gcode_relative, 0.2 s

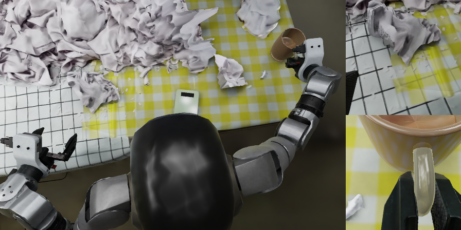R 295 -425 63, 70 -3 -71, -6 -100 -2, 10. L 166 282 184, 76 -29 -58, -35 -94 1, 82. Camera 47 11 755, 19 -4 -98, -18 -98 0

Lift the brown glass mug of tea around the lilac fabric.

T1 G91 G1 X-10.9 Y-0.2 Z2.9 A0.0 B0.2 C0.1 S0.0
T2 G91 G1 X0.0 Y0.5 Z-0.4
